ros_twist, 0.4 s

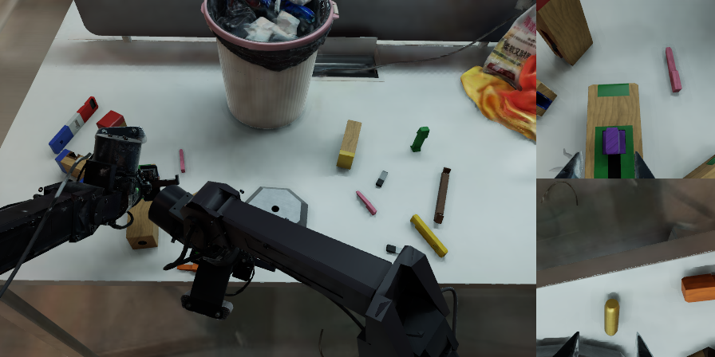R 300 81 48, 24 -7 -97, 28 96 0, 32. L 423 269 96, 69 15 -71, 20 -98 -1, 30. Camera -2 12 716, 58 2 -81, 6 -100 2

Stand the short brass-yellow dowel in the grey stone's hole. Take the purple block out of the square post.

right_twist: {linear: {x: 0.008, y: -0.002, z: -0.036}, angular: {x: -0.01, y: 0.00, z: 0.00}}
right_gripper: {position: 0.032}
left_twist: {linear: {x: 0.019, y: 0.003, z: -0.028}, angular: {x: 0.00, y: 0.00, z: 0.00}}
left_gripper: {position: 0.029}
